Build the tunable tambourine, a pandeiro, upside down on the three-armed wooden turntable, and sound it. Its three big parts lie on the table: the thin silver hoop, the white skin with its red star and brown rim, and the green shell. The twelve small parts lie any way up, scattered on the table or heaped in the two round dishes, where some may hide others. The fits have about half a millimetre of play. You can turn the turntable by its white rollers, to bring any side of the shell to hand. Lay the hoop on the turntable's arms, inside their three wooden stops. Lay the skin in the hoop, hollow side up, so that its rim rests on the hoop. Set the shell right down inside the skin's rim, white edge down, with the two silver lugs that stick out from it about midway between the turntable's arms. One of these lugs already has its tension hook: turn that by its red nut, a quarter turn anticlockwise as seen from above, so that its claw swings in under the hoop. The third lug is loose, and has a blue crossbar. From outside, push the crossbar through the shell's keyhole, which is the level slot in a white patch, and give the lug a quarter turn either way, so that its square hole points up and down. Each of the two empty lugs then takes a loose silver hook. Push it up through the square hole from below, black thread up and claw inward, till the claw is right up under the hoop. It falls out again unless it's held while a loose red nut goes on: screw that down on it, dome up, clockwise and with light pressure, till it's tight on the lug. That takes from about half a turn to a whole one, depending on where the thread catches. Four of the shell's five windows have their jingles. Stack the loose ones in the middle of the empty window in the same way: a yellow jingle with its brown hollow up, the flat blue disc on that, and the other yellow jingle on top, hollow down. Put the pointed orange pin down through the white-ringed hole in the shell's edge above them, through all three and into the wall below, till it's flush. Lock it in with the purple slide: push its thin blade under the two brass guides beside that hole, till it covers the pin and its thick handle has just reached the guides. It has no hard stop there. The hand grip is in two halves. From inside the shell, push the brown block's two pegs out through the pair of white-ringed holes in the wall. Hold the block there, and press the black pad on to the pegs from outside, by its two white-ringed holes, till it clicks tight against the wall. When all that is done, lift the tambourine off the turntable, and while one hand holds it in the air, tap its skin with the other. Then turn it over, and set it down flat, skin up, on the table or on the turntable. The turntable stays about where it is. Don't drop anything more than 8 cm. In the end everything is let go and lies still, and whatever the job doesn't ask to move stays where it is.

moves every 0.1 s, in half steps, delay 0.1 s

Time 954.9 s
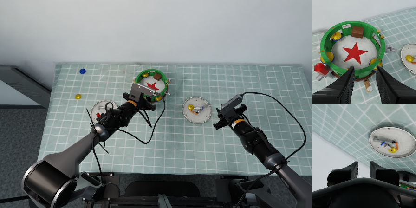C568 R568681322485567573423539449022 L486675333537562569590494457033

R494518510486478476500 L499548457518490495500
R493520508487480477500 L507558480512492500500
R492520507487480477500 L515568506505492504500
R493520508487480477500 L519578517498494508500
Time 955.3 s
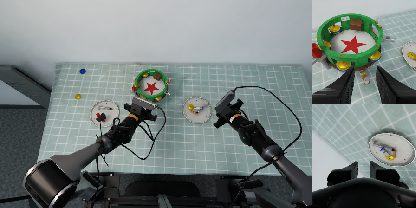C568 R567683324487573567436545438022 L487683328535555576592498460033

R492522511486476471500 L513570511497496506500
R492524514484470468500 L509552509
R492526514482468464500 L507538505
R493526513481466462500 L505536502
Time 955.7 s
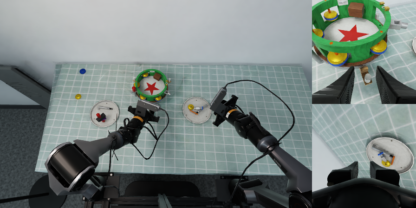C568 R565686327489579560451548428022 L488694330530557577593500463033

R493526513481466462500 L505526497
R495526512482466464500 L504518495
R497526511482464464500 L503512494
R497526511482464464500 L503510494
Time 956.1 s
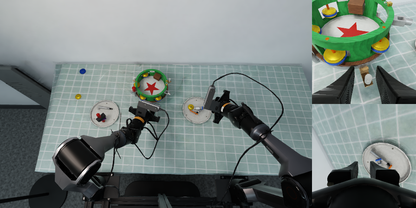C568 R564689330494585552474549416022 L489696331530556577593500464033

R499526510482464464500 L503510494
R499526510482466464500 L502510495
R499524507482466464500 L502508495
R499524507481466462500 L500506496
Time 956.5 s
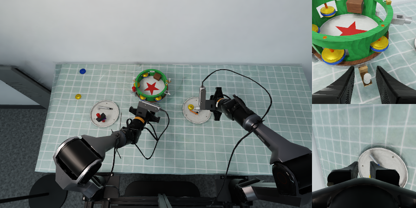C568 R562693333500590544499544410022 L489697331531556577593500463033

R501524506480464463500 L499504498
R502524503480464463500
R504524503481464465500
R504524503481466465500
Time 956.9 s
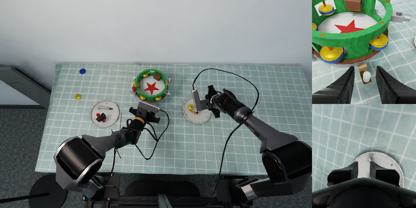C568 R561696335509593536524533409022 L489698330531557576593500462033

R505524502478466464500
R506524499478466464500
R507524496478466464500
R509522495478466464500
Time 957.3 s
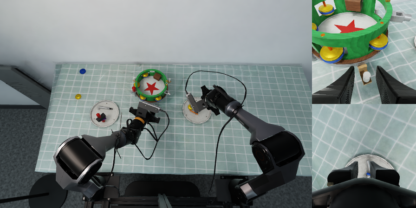C568 R560700337518594529545518413022 L489698330531557576593500462033

R509514495483478473500
R510514492488486482500
R510514492490492487500
R510516494493492488500
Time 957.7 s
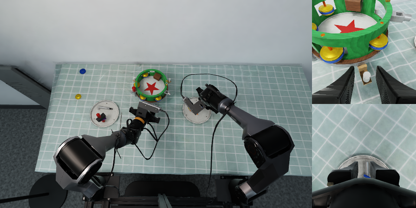C568 R560703337525593525557507418022 L489698330531557576593500462033

R509518495493492488500
R509514495494494490500
R506508494495496491500
R507502496496498493500
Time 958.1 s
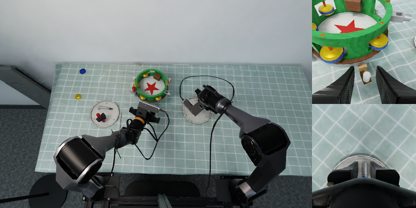C568 R560706337527593524560503420022 L489698330531557576593500462033

R507500496497498495500
R509500495497498495500
R508500493497500495500
R508502493
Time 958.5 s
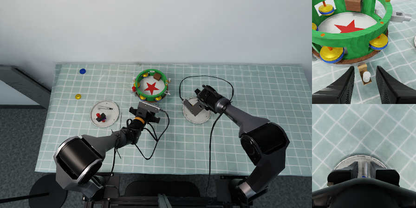C568 R560706337528593524561502421022 L489698330531557576593500462033

R506502494
R503502498
hold
hold
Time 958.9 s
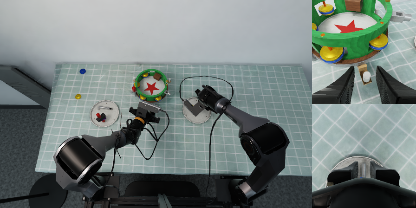C568 R561706336529593523561500421022 L489698330531557576593500462033

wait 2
L501500497498500501478
L501498497498500501478
L480498502498512501488
L462496505500522500500
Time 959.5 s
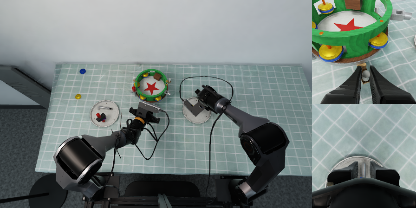C568 R561706336529593523561500421022 L489698330531558576592500462012

L449494510502530499500
L449494512502536499500
L458492514501536497500
L465490515503532496500
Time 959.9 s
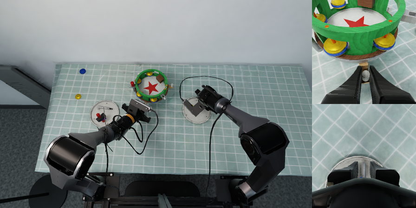C568 R561706336529593523561500421022 L480699332542559569585501448011

L476490514503526496500
L487488514503516496500
L493490516503514498500
L492490518503512498500
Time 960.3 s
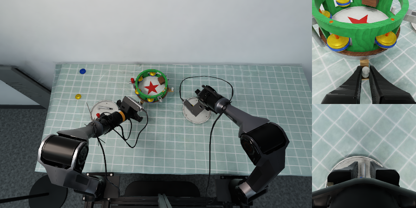C568 R561706336529593523561500421022 L476699333551559563578500437011

L491488521503512498500
L490488519503510496500
L490488519503510496500
L490490519503510496500
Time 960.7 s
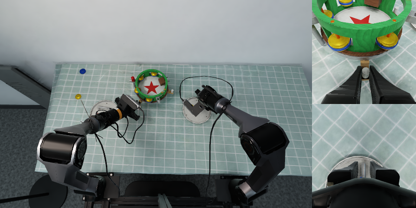C568 R561706336529593523561500421022 L473699335555559559574500432011

L494488517503508496500
L498488513503504496500
L501490511
L503490510
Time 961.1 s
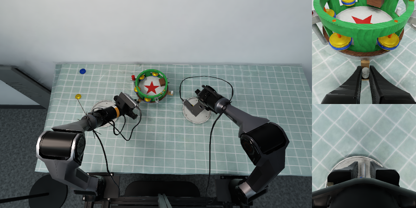C568 R561706336529593523561500421022 L472699336557559557571500429011

L503488510
L503488510
L502490508
L504490507
L504490507
L505490504
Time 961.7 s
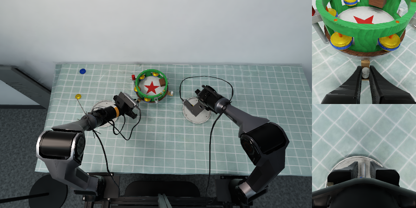C568 R561706336529593523561500421022 L472699336557559557571499430011

L505492504
L504492503
L504492503
L504492503
L504492503
L504494503
L504494503
L504494503
L503496501
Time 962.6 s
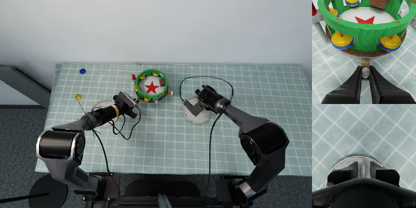C568 R561706336529593523561500421022 L471699337557558558571499430011

hold
hold
hold
hold
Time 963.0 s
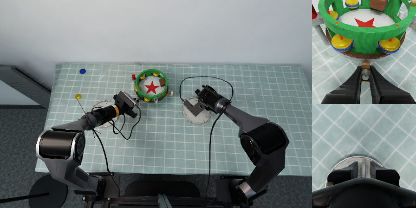C568 R561706336530593523561500421022 L472698337558558558571499430011

R499504498
R498510497
R498516497500498500500
R497518499
R495514503
R493512504
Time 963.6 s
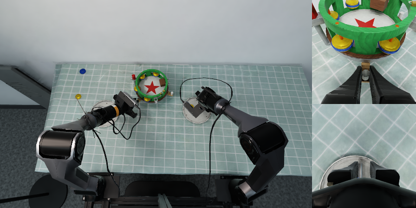C568 R562708335531593521561498420022 L472698337558558558571499430011

R493512504
R495512503
R495514503
R495510503
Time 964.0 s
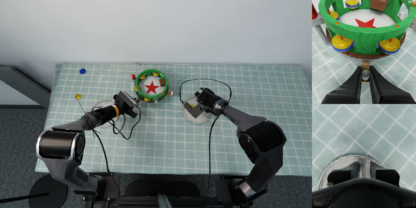C568 R562710335531593522561498421022 L472698337558558558571499430011

R496504505
R494500506
R495500503
R495500503
R494500506
R495500503
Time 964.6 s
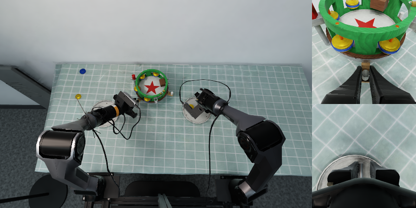C568 R562711335530593522561499421022 L472698337558558558571499430011

R497500502
hold
hold
hold
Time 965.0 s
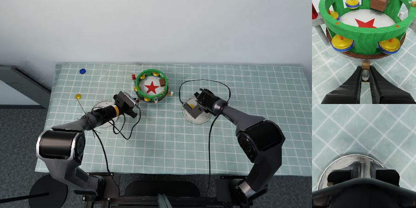C568 R561711335530593522561499421022 L472698337558558558572499430011

R499498503
R499496503
R499496503500500500490
R499496503500500500490
R500496504500500500494
R498496505
R498496505
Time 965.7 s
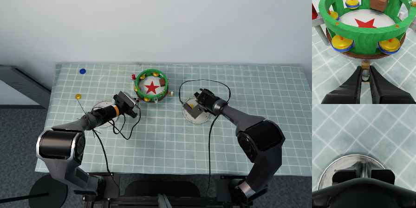C568 R561711335530593522561499421012 L472698337558558558571499430011

R497496504
R498498501500500500488
R500500500500500500488
R500500500500500500492
